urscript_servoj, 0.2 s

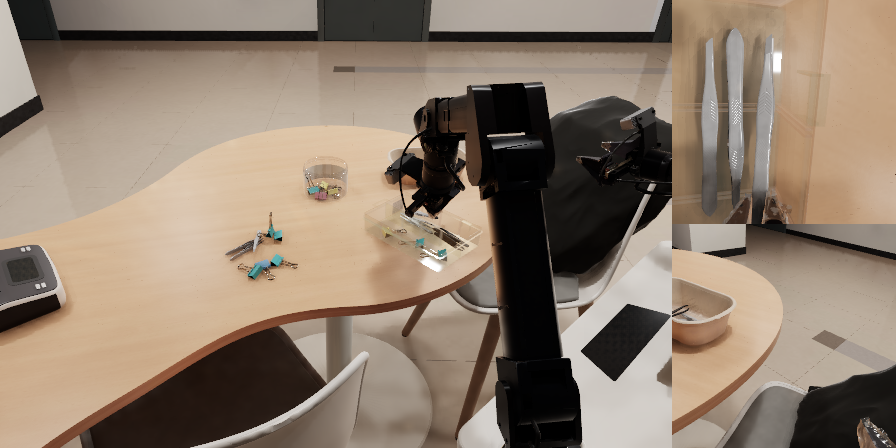R joints 7 2 0 -3 12 -2, 248 -315 132, 99 -9 -13, -8 -99 6, 88. L joints -38 129 108 -48 5 -40, 407 -16 37, 20 -27 -94, 3 -96 28, 7. Camera -119 709 565, 63 -56 -53, -66 -75 0
servoj([0.1194, 0.0400, 0.0062, -0.0529, 0.2012, -0.0384]) # right
rq_move(0) # right
servoj([-0.6565, 2.2600, 1.8779, -0.8456, 0.0828, -0.7017]) # left
rq_move(235) # left

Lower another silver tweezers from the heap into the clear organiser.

servoj([-0.6561, 2.2653, 1.8818, -0.8502, 0.0710, -0.7086]) # left
rq_move(255) # left
